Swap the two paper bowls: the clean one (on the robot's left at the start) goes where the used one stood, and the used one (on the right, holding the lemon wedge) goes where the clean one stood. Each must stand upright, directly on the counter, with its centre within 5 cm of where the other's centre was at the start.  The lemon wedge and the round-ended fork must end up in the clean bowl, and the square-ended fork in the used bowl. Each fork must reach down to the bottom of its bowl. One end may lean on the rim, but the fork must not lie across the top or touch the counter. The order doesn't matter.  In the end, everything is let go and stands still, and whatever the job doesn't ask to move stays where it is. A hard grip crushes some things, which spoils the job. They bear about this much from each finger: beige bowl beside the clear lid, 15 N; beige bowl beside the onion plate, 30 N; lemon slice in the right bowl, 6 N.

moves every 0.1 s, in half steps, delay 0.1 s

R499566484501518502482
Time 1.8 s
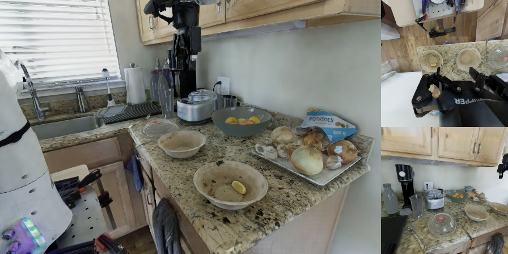C521 R492513397494599492458505591088e401424333

R500630466501536504482
R502690453504552505484
R500720443504560505494
R502722441504562505500
R499714439506564504500
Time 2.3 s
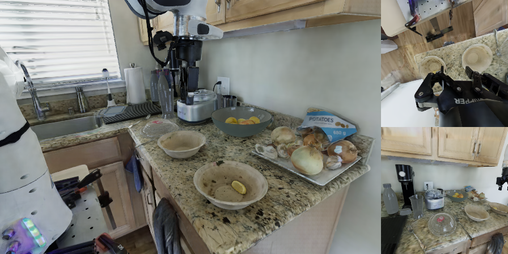C521 R492539391490599494479504598070e406424336

R502694441506562504500
R504678440506560504500
R505648444503552503500
R507626449503544501500
R508582461502534499500
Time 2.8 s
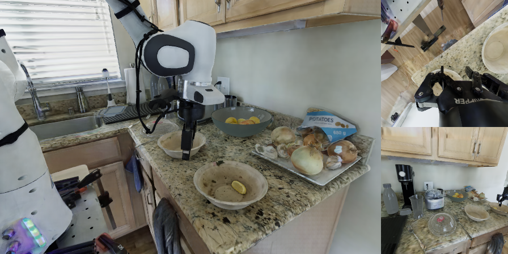C521 R491573379486599501514501599070e422426343

R507546470502528499500
R506516487502516499500
R506500500501508497500
R506496504
R506496504
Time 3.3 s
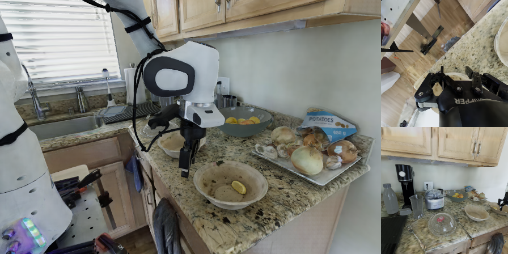C521 R492582375485599503525501597070e430428346

R506496504
R504496505
R504496505
R504496505
R502496506
R501496504
R501496504
R501496504
R501496504
R501496504
R501496504
R499496504
R499496504
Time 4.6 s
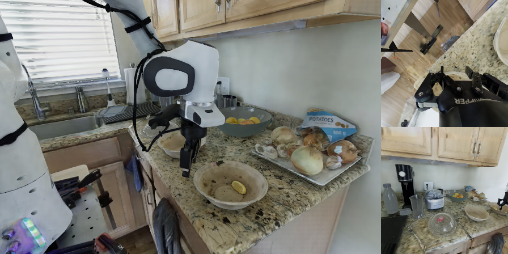C521 R492582375486599503526501597070e430428346

R499496503
R499496503
R499496503
R499496503
R499496503
R499496503
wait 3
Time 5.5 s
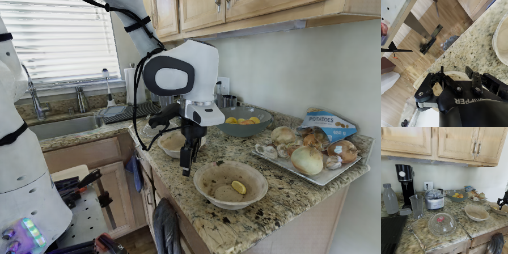C521 R493581375486599503526500597070e430428346

hold
R497502499
R489538499
R482576502
R491574499
R504564494
R534540489499494503500
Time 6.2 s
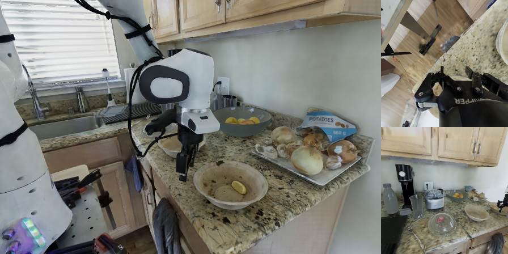C521 R490587376487599504528500596070e433430347

R561522486501494502500
R582514482502494499500
R590512473501494502500
R594514467499494504500
R600516465500492506500
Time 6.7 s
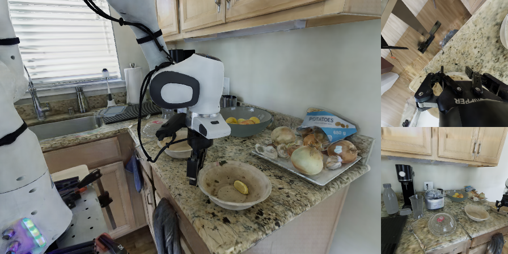C521 R499589374488599504529499596070e439432349

R586518468497492505500
R570520471497492505500
R543508477496492506500
R522494482497490505500
R503454491497490505500
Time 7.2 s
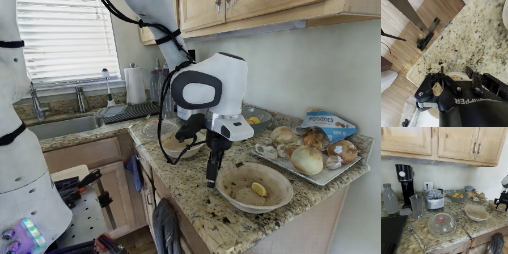C521 R511589372488599505529499596070e444435349

R488420496497492505500
R480404511497484503500
R476402525498480501500
R468436550497456499500
R460472572499436496500
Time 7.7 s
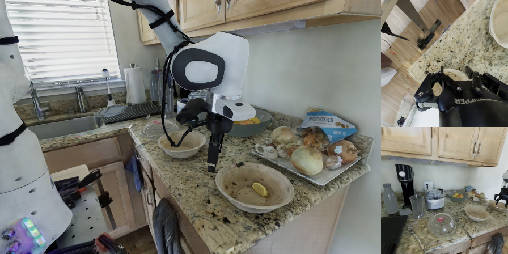C521 R510576376488599505522498598070e436431347

R452502604500414494500
R448518624500404494500
R454518631501402491500
R463518630501404489500
R471516625503406491500
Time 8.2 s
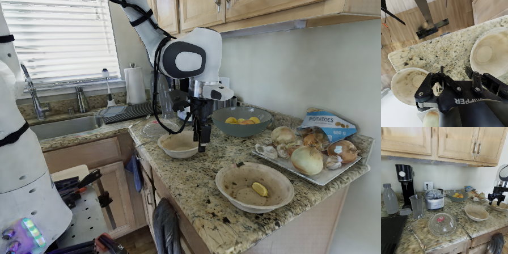C521 R499573398491600501473496596070e431430351

R480514624503408491500
R484514625503410491500
R487516626503410491500
R485518629501410491500
R484520631501410491500
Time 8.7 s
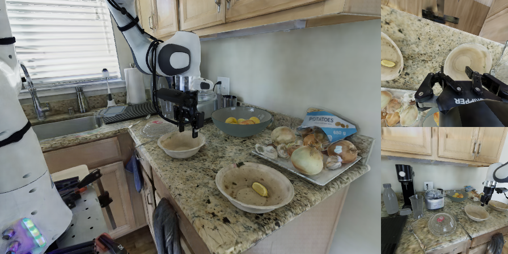C521 R490573423497600501427497568070e431431357

R484524638503410491500
R482528645504410492500
R481538654507414496500
R479546661508418498500
R486550643506430500500
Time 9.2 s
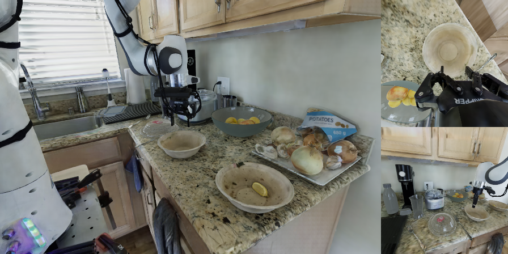C521 R482574448501600503403500522070e434436365

R491552627504438501500
R502546596503452501500
R511536572502462499500
R519526534500478500500
R525520505497490499500
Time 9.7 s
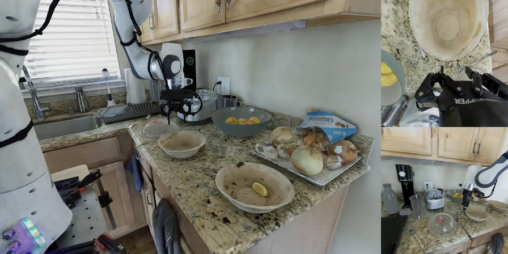C521 R476578468499600508400499493070e440444374

R525516494496496499500
R525514492496496499500
R523514493496496499500
R521514493496496499500
R521514493496494499500
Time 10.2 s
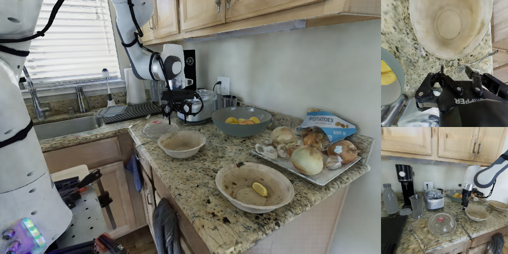C521 R477579468499600508400499492070e441445375

R521514493496494499500
R521514493496494499500
R521514493496494499500
R521514493496494499500
R519514494496494499500
R514512498
R507508502
R501502504
hold
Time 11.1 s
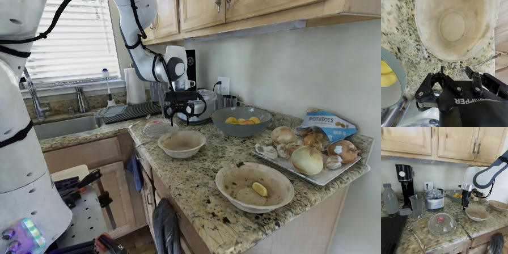C521 R480581467499600506401499490070e443446376

R498496501
R496496499
R496496499
R496496499
R496496499
R496496499
R496496499
R496496499
R496496499
R496496499
R496496499
R501528502500504500500
R504560505502508499500
R508568506501510497500
R512566511501510497500
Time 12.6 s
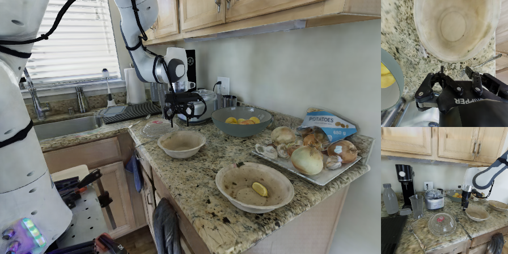C521 R480584467498600505401499490070e444448377

R511546513504508499500
R509526516504506499500
R509512516505506496500
R509506514505506496500
R511506482503506497500
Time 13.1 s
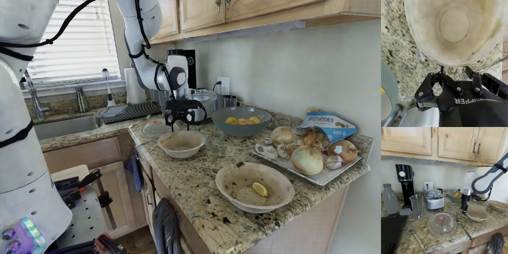C521 R480590467498600505400498491070e446451379

R511506450503506497500
R512506429503506497500
R511502417505504496500
R510496396
R507492380
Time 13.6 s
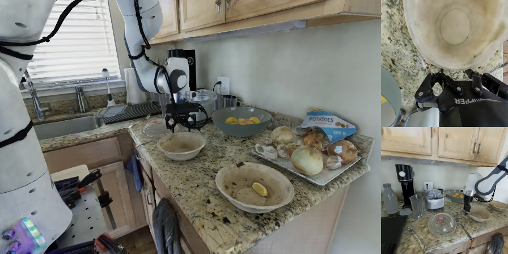C521 R482592459498600505400499493070e446449376

R506488365
R505486360
R501486363
R497486368
R495486375
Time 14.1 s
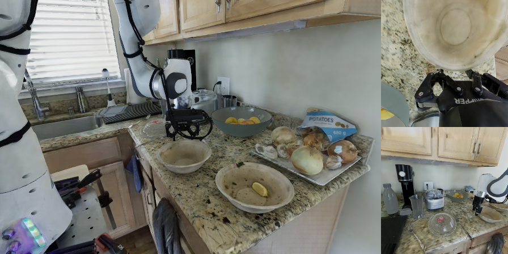C521 R485593437499600504400499492070e445442367

R495486382
R495486394
R495486407
R495486428
R495486447
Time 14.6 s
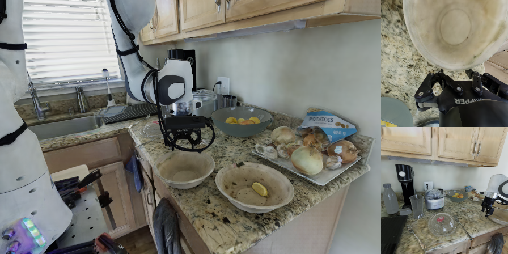C521 R485592417499600504400499492070e443437358

R494474470506502498500
R494462489506502498500
R501426504504504499500
R505394509
R524384484500512506500
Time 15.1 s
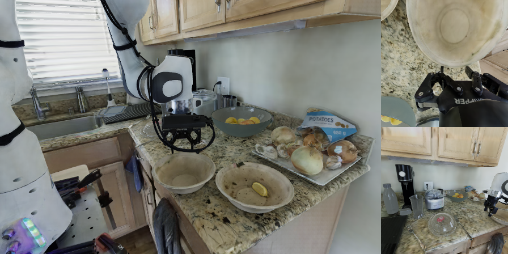C521 R485588414498600506400499493070e439434354

R541386459499518511500
R571418414496538527500
R592450384495554542500
R619474356496564552500
R638488343497568556500
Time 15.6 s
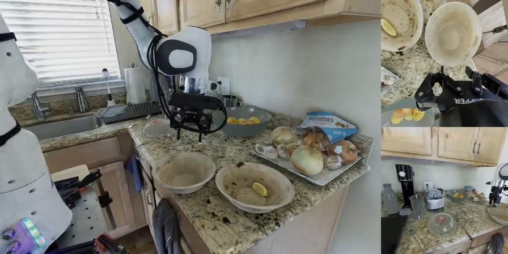C521 R494571402486599503402486512070e431429348

R644498350502568552500
R644504360506566551500
R640512374514564537476
R639518383521562527476
R637524386526562517478
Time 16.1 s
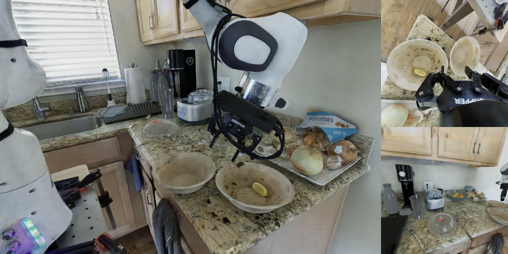C521 R518567370462591514422460548063e448436338

R636524382528560510488
R629524386528556508500
R625524392526552508500
R607530415525546511500
R593536432523542512500
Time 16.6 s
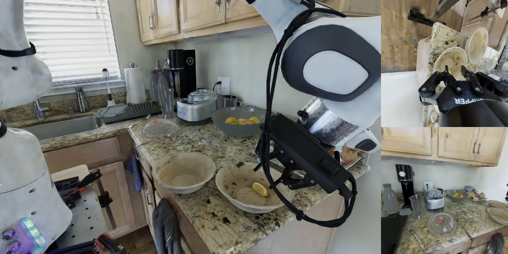C521 R540570346467585540446448566046e462447326

R575536452519536513500
R564534464517532513500
R541522491509520510500
R522514510504510505500
R512506517501506504500
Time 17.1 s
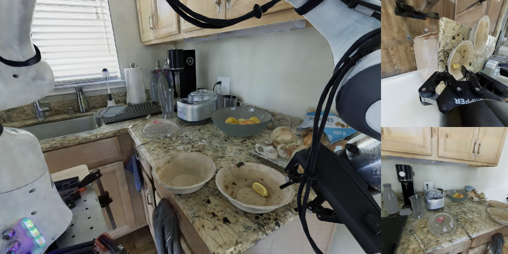C521 R549575336469579553460439568046e469457318

R509500516
R510500511501506502500
R508500506501506502500
R508500504501506502500
R507500502501508502500
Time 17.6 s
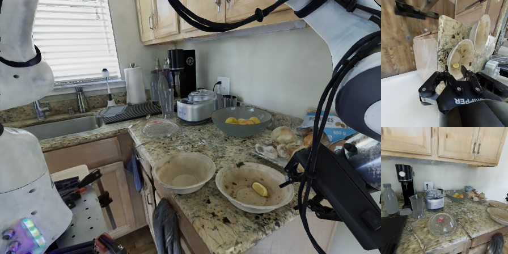C521 R549575338469579552459439568046e470458319

R507500502501508502500
R507500502501508502500
R507500502501508502500
R507502502501508502500
R507502502501506502500
R507502502
R506502500
R506502500
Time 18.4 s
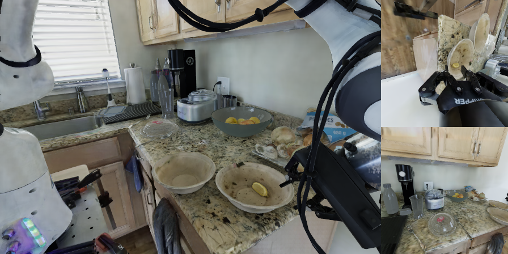C521 R550575338469579553461439569046e470458319

R506502500
R506502500
R504502501
R504504501
R502504499
R502504499
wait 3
R497534509
R490566522
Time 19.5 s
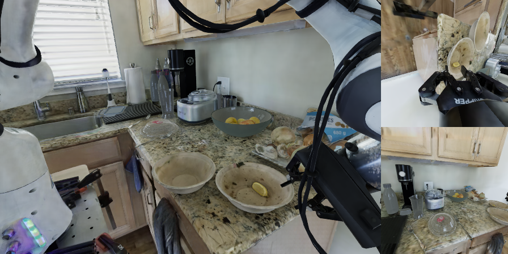C521 R550575338469579553462439569046e471459319

R488574527
R488570529
R488552529
R490536527
R489526525500498494500
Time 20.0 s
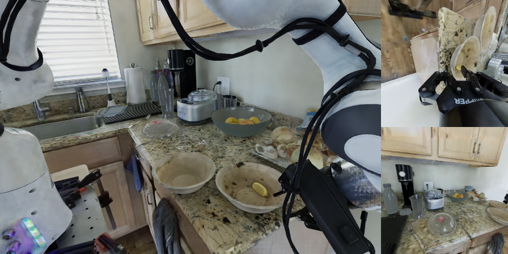C521 R548586342468578554464437569046e473463319

R488524523500498494500
R490518514500498494500
R492514507498498494500
R495510504498496494500
R497508503498496492500
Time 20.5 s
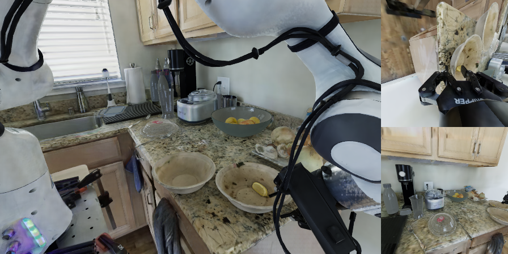C521 R547589345468577555465437569046e474463320

R497506503498496492461
R497506503498496494461
R494506502498496494463
R494506502498496494473
R494506502498496494482
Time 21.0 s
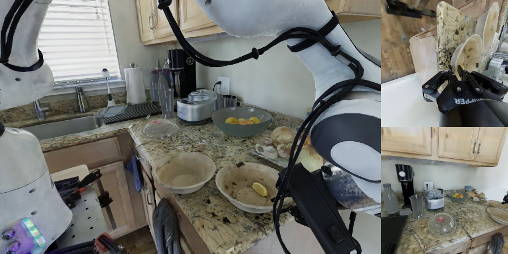C521 R547589345468577555465437569019e474463320

R494506502498496494492
R494506502498496494500
R494506502498496494500
R494504502
R494504502
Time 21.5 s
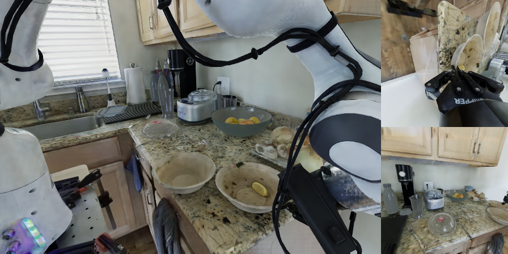C521 R547589345469578554463437569007e474463320

R494504502
R494504502
R494504502
R494460502
R494416502
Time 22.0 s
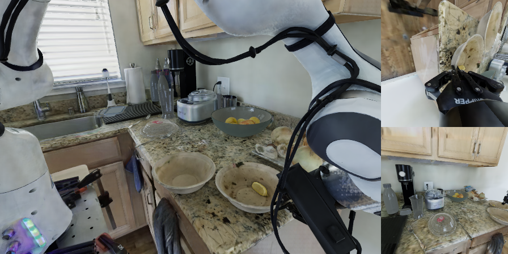C521 R547589345470579554462438569007e473462320

R494398502
R493390498
R491420497
R488458496500504506500
R488482496501504508500
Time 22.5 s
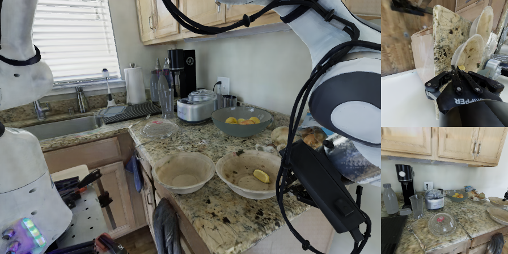C521 R548577346471580553458440568007e469456321

R488490496501504508500
R494490494501504508500
R498486494502504506500
R500484494502504506500
R502484493502504506500
R502484493502504506500
R502484493502504506500
R502484493502504506500
R502484493502504506500
R502484493502504506500
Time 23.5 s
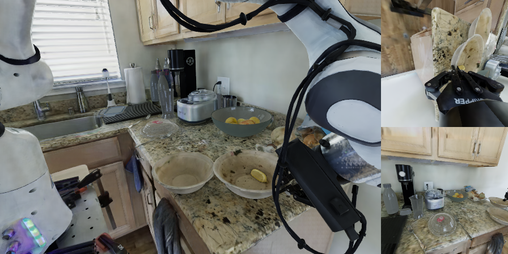C521 R546577346470579553459439568007e469455322

R503486495
R504490499
R503494501
R501498504
R501498504
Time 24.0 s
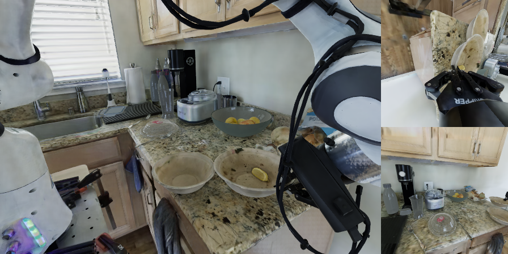C521 R546576345470578554462438568007e468454321

R501498504
R501498504
R503500503
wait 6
R475448506479500488500
R449394506459500478500
R415358511443500468500
R380334512436498464500
R351352515436500464500
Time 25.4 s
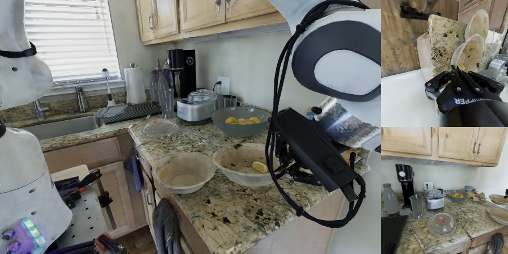C521 R545564348475587542458451576007e458445326

R335382512440500463500
R330420514442500464500
R331446517444500464500
R342466524444500464500
R354474529445500461500
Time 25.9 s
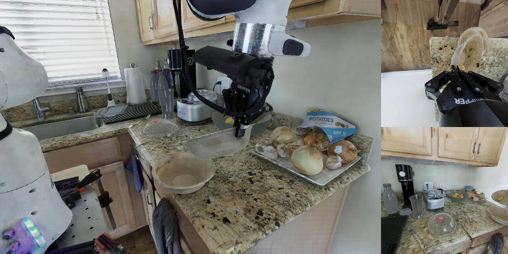C521 R520543355492599508452489587007e419425338

R370488534445498461500
R385498535445498461500
R412508533447496460500
R435514532448496462500
R461510529450496462500
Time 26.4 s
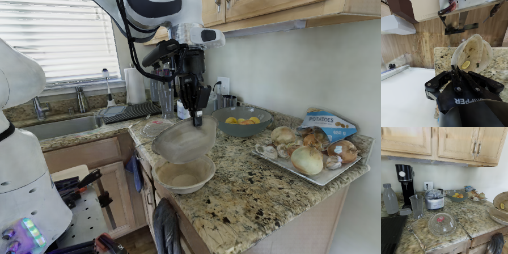C521 R498541366510596474453528584007e392425344

R480506528450496464500
R486498528449496466500
R488492527448498469500
R485490538448498471500
R485494549449498473500
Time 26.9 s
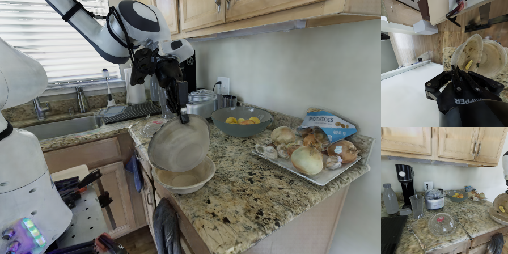C521 R491542373530578445463562569007e388427350

R484500556452500476500
R485512551458500482500
R495512548473500488500
R498520551483502493500
R496524552486502496500
